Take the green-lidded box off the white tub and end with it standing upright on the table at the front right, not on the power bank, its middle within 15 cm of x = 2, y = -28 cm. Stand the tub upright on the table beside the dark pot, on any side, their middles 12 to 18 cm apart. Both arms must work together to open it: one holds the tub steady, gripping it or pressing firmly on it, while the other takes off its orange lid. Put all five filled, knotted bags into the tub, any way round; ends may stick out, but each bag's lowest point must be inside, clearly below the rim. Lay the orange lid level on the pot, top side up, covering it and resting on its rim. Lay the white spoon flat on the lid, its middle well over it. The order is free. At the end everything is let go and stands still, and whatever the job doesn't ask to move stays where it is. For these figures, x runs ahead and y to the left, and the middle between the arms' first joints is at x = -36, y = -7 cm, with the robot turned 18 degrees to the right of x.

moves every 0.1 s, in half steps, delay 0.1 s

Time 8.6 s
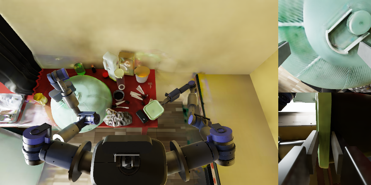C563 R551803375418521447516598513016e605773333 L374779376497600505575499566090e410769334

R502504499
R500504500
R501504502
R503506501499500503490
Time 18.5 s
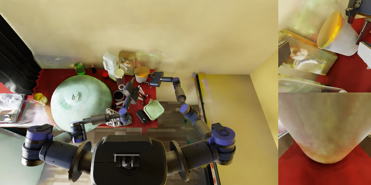C563 R519825453416544531534499594086e589758347 L505786423534521591532589467090e394773328

L500556592536534560500e461432588
L481546579524524549500e469446562
L478528551513514529500e480466536
L490510520506506511500e492486513
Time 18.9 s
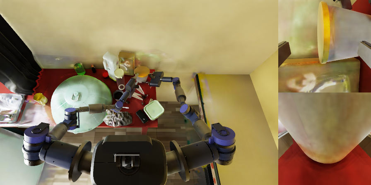C563 R519825453416544531534499594086e589758347 L503796439545518588494598483090e387763342

L497502505
hold
hold
hold
L501500504500500500460
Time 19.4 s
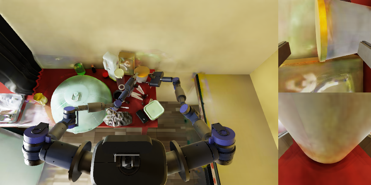C563 R519825453416544531534499594086e589758347 L503797439545518587493598484090e386762343

L502500506500500500460
L502500508500498500460
L502500508500498500474
L502500506500500500487
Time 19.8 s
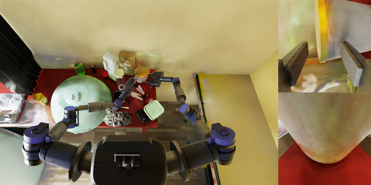C563 R519825453416544531534499594086e589758347 L503797441544518588492598484034e387762344

L500500506500500500495
L501500504
L501500504
L501500504
